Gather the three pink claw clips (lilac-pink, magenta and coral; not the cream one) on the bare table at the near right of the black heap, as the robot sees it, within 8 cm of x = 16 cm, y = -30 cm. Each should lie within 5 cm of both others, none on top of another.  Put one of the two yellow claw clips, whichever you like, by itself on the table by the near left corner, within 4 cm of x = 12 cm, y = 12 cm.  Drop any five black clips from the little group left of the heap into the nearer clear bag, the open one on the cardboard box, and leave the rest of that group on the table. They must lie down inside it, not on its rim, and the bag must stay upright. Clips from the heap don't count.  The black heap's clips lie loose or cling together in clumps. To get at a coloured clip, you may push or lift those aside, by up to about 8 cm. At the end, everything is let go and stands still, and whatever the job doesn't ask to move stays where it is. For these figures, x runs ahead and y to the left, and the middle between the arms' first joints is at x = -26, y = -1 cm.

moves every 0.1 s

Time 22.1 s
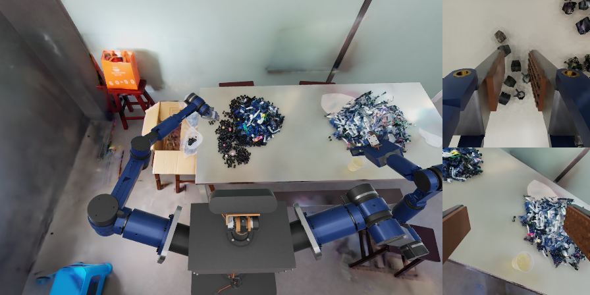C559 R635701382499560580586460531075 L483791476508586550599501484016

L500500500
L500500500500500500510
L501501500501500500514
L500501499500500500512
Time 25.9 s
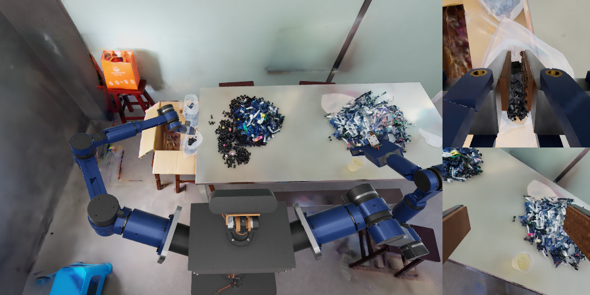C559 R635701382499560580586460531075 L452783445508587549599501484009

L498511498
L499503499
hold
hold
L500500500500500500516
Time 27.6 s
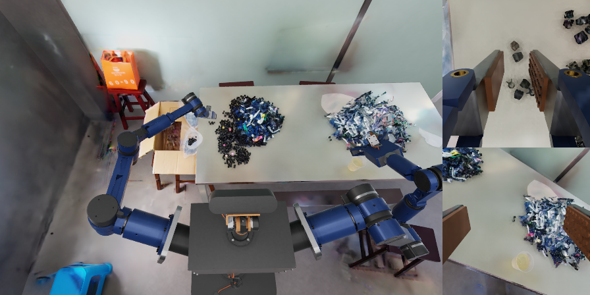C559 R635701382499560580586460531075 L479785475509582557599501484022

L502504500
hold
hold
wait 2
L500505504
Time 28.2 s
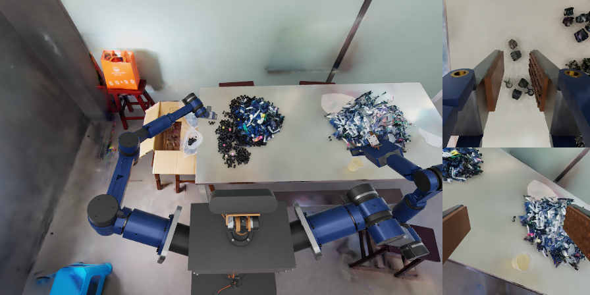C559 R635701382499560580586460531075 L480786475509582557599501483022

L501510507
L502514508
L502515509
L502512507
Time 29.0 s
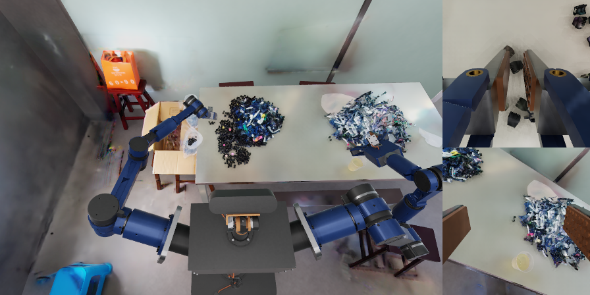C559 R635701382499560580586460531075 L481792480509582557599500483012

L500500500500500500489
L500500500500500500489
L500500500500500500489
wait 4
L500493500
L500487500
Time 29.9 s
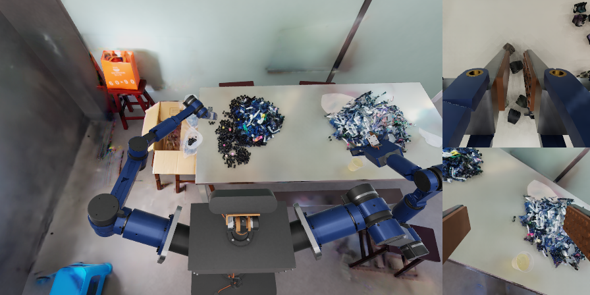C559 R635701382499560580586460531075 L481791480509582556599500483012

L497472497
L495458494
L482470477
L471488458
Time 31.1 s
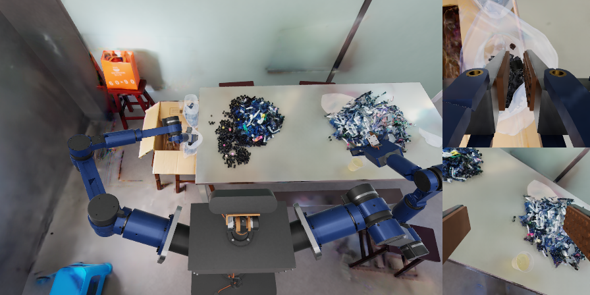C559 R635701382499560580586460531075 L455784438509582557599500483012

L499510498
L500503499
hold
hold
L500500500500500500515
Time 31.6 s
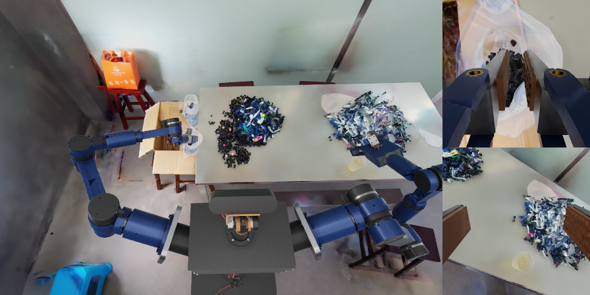C559 R635701382499560580586460531075 L455785438509582557599500483012

L500500500500500500515
L501492500500500500514
L502485500500500500505
L520481507497501501500
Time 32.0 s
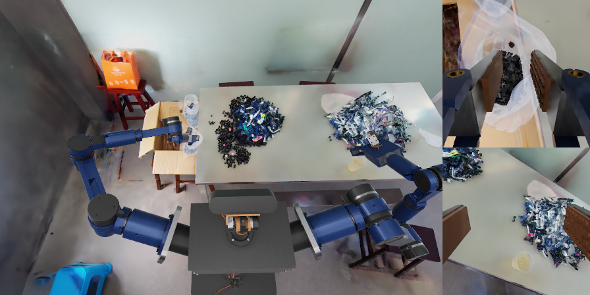C559 R635701382499560580586460531075 L456782438509583555599501483025

L536481513494502501500
L553486516493503501500
L559492518491503502500
L563494518491504502500
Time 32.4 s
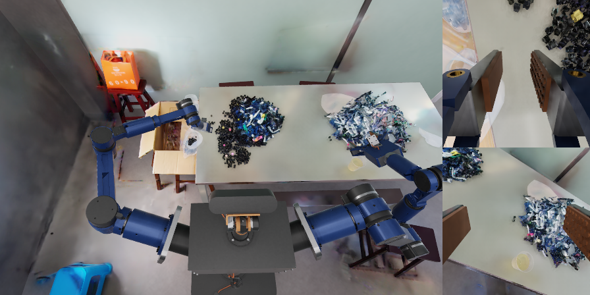C559 R635701382499560580586460531075 L477777446509589545598501479025

L563494518491503501500
L553504518493502501500
L544514518496502500500
L525518512499501500500
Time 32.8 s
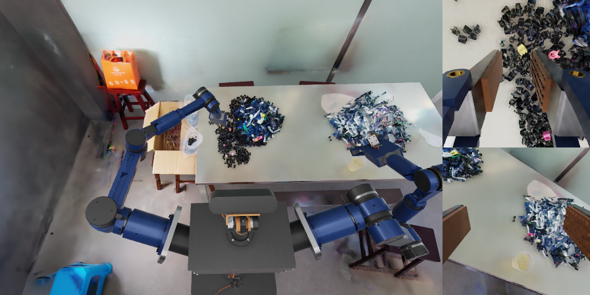C559 R635701382499560580586460531075 L497779454509592537597500475025

L509517506501500499500
L502510502
L500503501
L500500500
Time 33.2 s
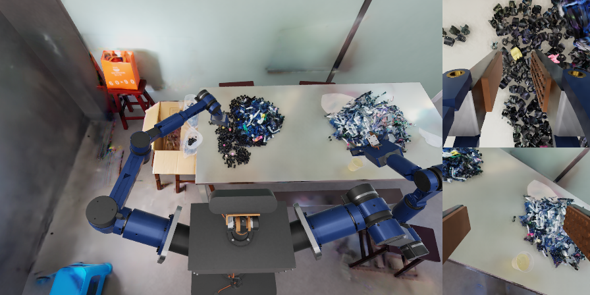C559 R635701382499560580586460531075 L498783455510592537597500475025

hold
hold
hold
hold
L500506504501500500500
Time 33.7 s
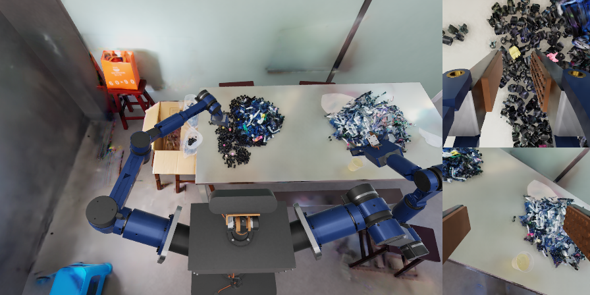C559 R635701382499560580586460531075 L498783456510592538597500475025

L501511507502500500500
L501514506502500500500
L501515507502500500500
L501513505
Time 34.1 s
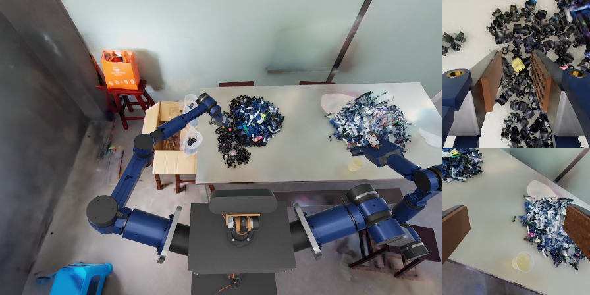C559 R635701382499560580586460531075 L498788459510591541597500475025

L501510503
L501505502500500500475
L501502500500500500475
L500500499500500500485
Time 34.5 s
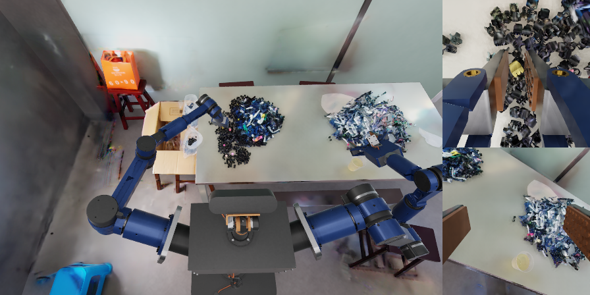C559 R635701382499560580586460531075 L498790460510591541597501475014

L500500499500500500487
L500500500500500500487
L500500500500500500487
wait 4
L500493500
L500485500
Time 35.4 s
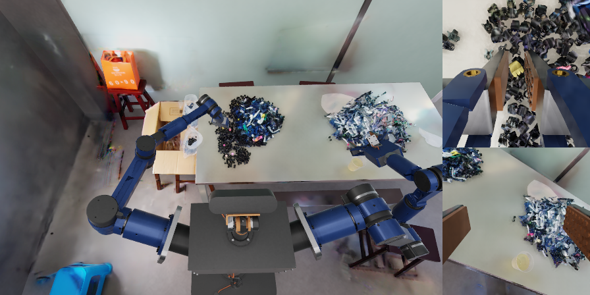C559 R635701382499560580586460531075 L499789459510591541597501475014

L496474491
L493465482
L485478466
L480494450
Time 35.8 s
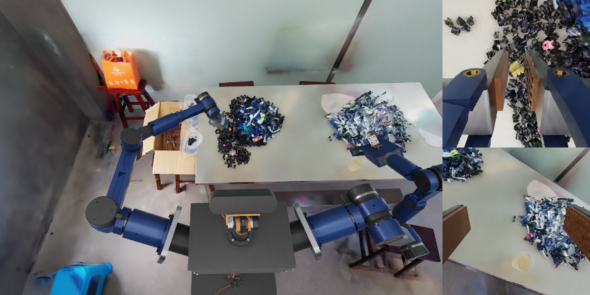C559 R635701382499560580586460531075 L496779447510591541597500475014

L477501443
L477501443
L477500443
L477500443
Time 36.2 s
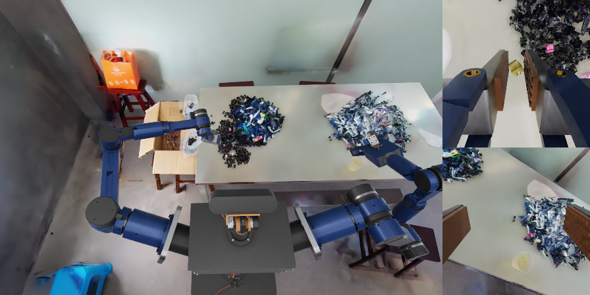C559 R635701382499560580586460531075 L486779422510591541597500475014

L478501443
L478501443
L480505446
L481510449
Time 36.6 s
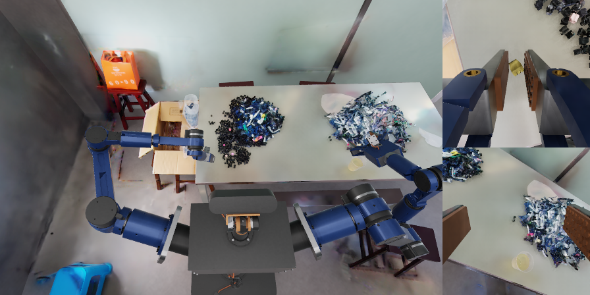C559 R635701382499560580586460531075 L478781398510591541597500475014

L489520470
L496527491
L498522499
L500514498
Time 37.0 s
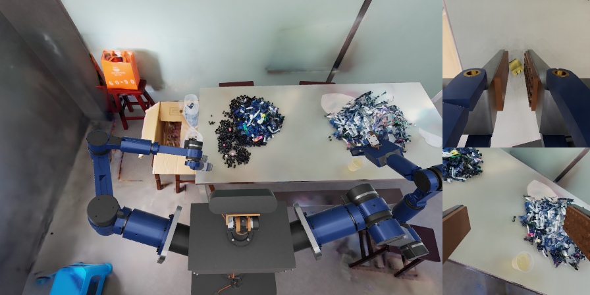C559 R635701382499560580586460531075 L476790393510591541597501475014

L500506499
hold
hold
hold
R493504504499499500500 L500500500500500500514
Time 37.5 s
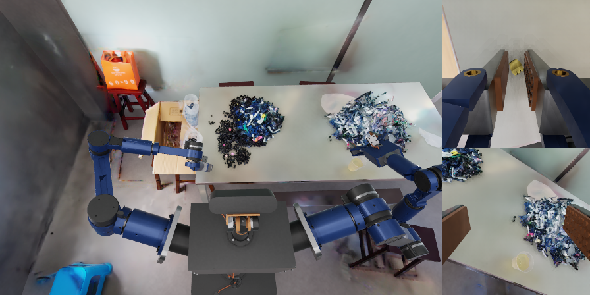C559 R634701382499560580586460531075 L476791393510591541597501475014

R487508508 L500500501500500500510
R479516511496498501491 L500494500500500500509
R472521515495497501491 L500487500
R468527517494496500487 L498473500
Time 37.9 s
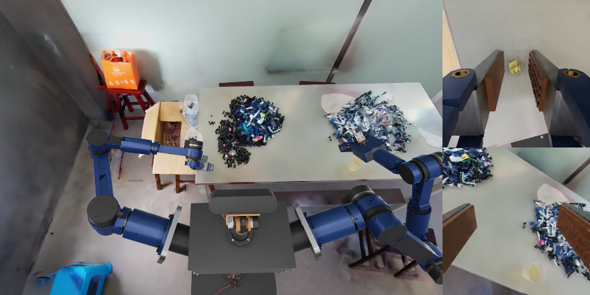C559 R624706388495562578586463535066 L476787392510591540597500475022

R465529519494496500493 L495461499
R461532521493495500487 L482457494501500499523
R456534523492494500491 L470457489501500499523
R456534523492494500486 L466463489501500500516
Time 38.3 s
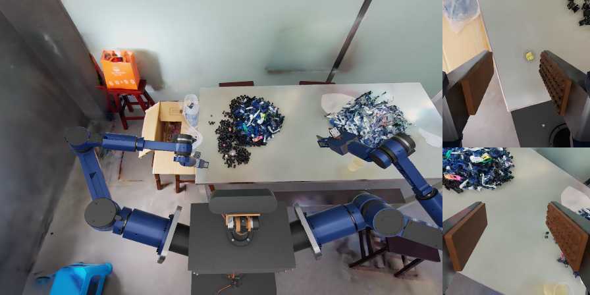C559 R606718398488569572584469543051 L467770388511591541597500475042

R455532523493494500492 L468469489
R453532524493494500486 L478480492
R451533525493493500491 L486488496
R449535526493493501485 L494494499
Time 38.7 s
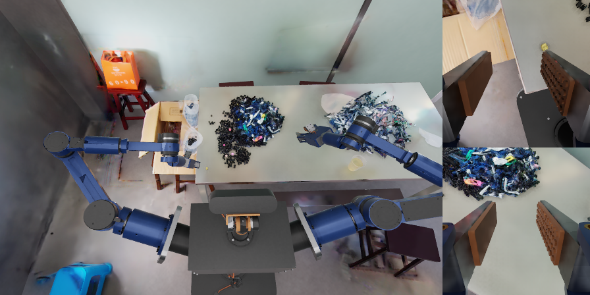C559 R586731410482575564581475552034 L459763385510591541597500475043

R448535527493493501491 L498498501
R447535527493493501494
R446535527494493501500
R446535527494494501500
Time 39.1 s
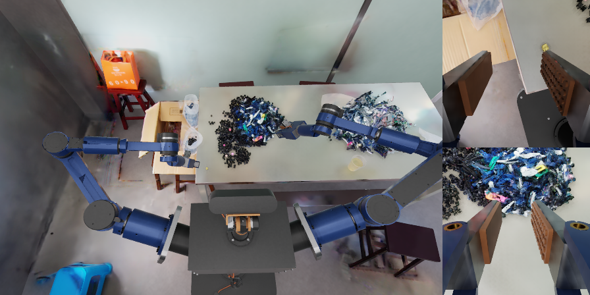C559 R564744422475579555577481562026 L458762385510590541597500475043

R447535527493494502500
R447535527493494502500
R447535527493494501500
R447534527493494502500
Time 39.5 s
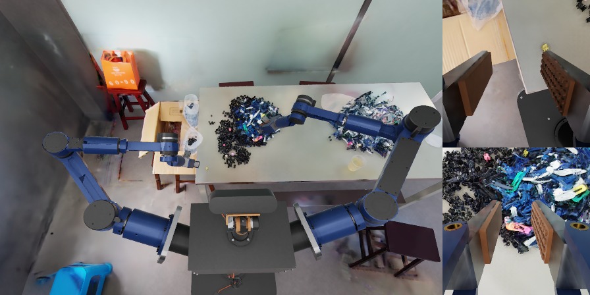C559 R542758435468584545571490569026 L458762385510590541597500475043

R447534526493494502500
R449534526493494502500
R449532525494495502500
R455534522495496501500
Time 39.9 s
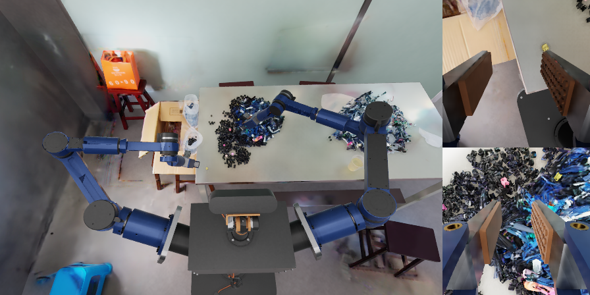C559 R521771447463586535565498576026 L458762385510590541597500475043

R460536520496497501500
R475529513498499501500
R486522505
R495511502
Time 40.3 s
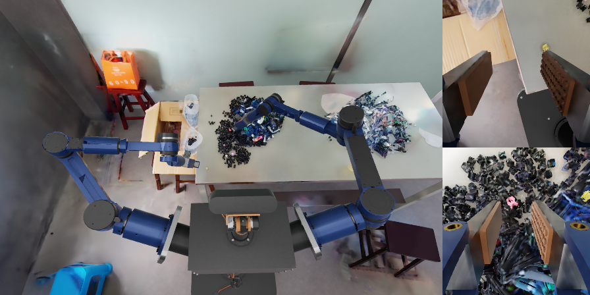C559 R513782452462587532564500577026 L458762385510590541597500475043

R499504499
R500501500
hold
hold
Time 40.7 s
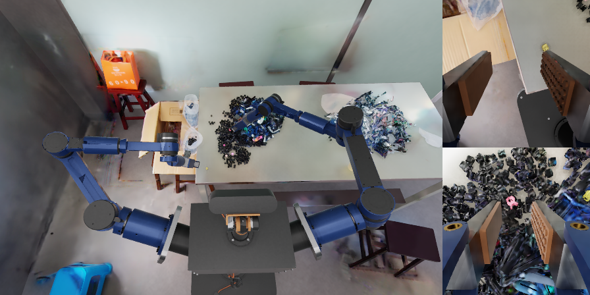C559 R512783452462587532564500577026 L458762385510590541597500475043

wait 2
R496505502
R492509504
R489513503
R489515504
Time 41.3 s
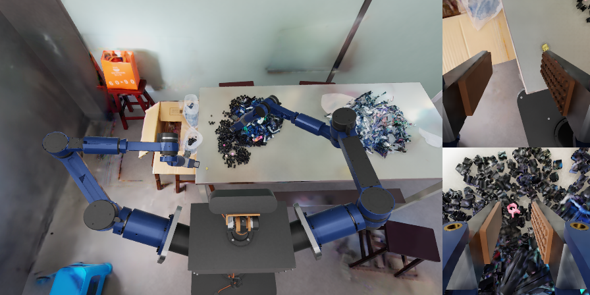C559 R509786454462587532564500577026 L458762385510590541597500475043

R492512503
R494509502
R497505501499500500473
R499502499499500500473
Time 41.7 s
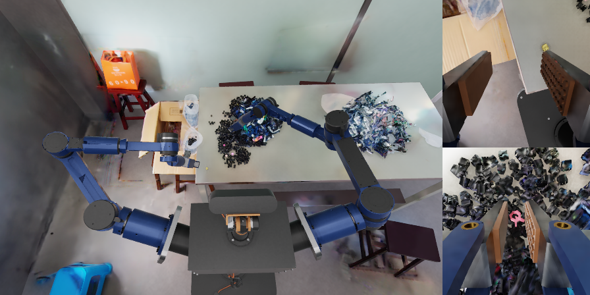C559 R507789455461587532564501577014 L458762385510590541597500475043

R500500500500500500485
R500500500500500500487
R500500500500500500487
R500500500500500500487
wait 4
R500493500
R500485500
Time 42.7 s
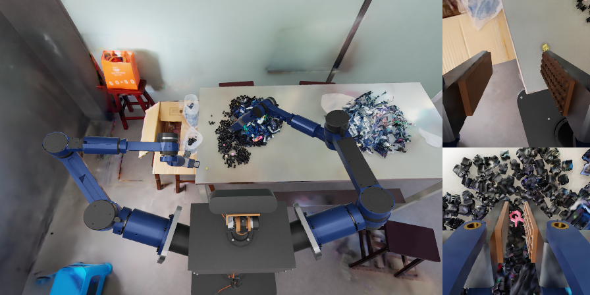C559 R507788454462587531564501577013 L458762385510590541597500475043

R509474495
R518466489
R537478480501498500490
R550494470500498499490
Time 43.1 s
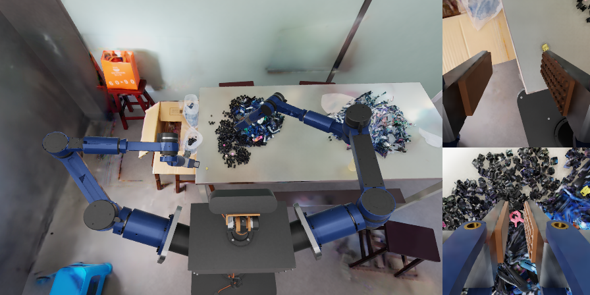C559 R517778447461587530562501578013 L458762385510590541597500475043

R557501467499499499490
R555500467500498499490
R556501467
R556501468500499500490
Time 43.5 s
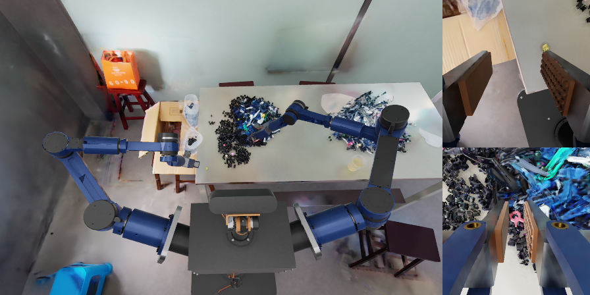C559 R540779432461587529560500580013 L458762385510590541597500475043

R556501467499499500490
R556501466499499499490
R556501466
R555502466500499499490
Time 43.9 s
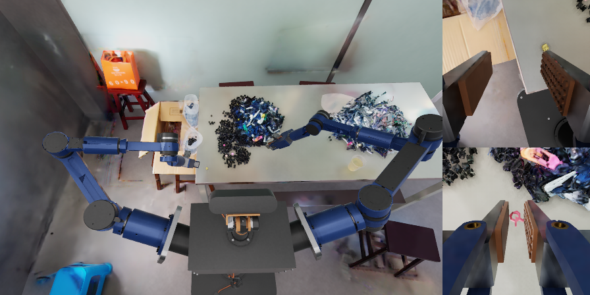C559 R563779417461588527558500582013 L458762385510590541597500475043

R553506468
R552509469499499499490
R532519482
R511529495
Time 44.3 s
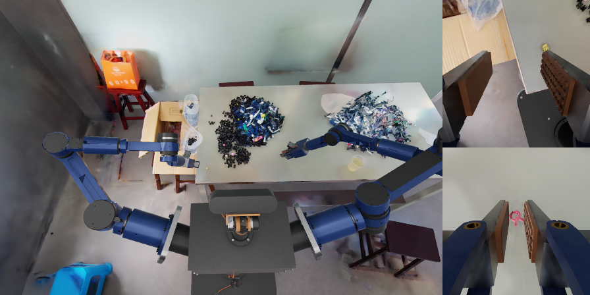C559 R579785408461588526556500583013 L458762385510590541597500475043

R501523497
R501514498
R501506500
R500502499
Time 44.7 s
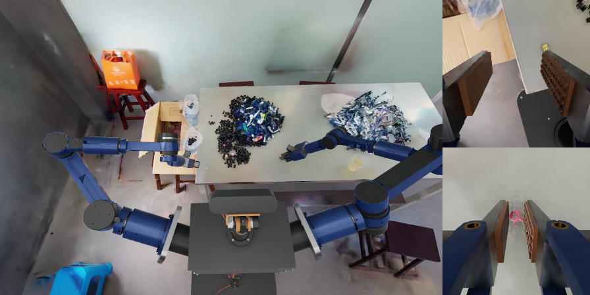C559 R579790407461589526556500583013 L458762385510590541597500475043

hold
hold
R500500500500501500514
R500500500500501500511
R500493500500500500509
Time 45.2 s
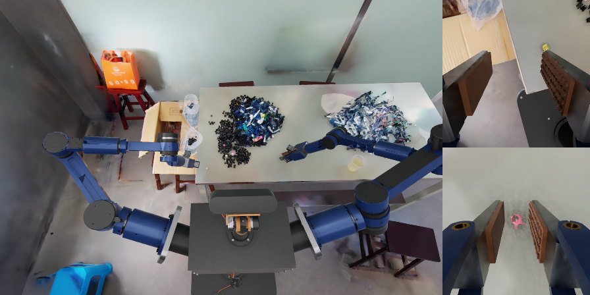C559 R579790407462589526557500582022 L458762385510590541597500475043

R500485500
R491472503
R481463506500499499500
R461474511499498498500
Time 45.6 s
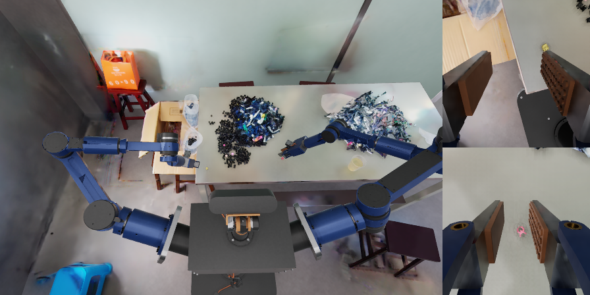C559 R573779409463589525557501582022 L458762385510590541597500475043

R444489515499498498500
R437494514499497497500
R437495513498497497500
R436496514498497497500
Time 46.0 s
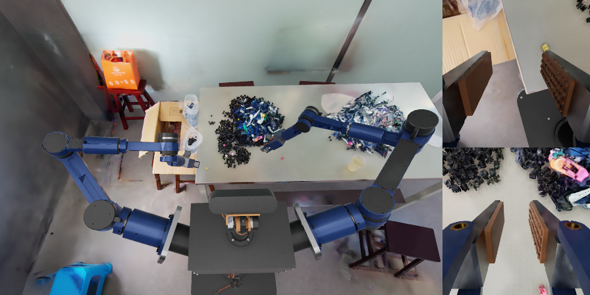C559 R549777415466592521554501584022 L458762385510590541597500475043

R436496513498497497500
R436496513498497497500
R437496513498498497500
R437496512499498497500
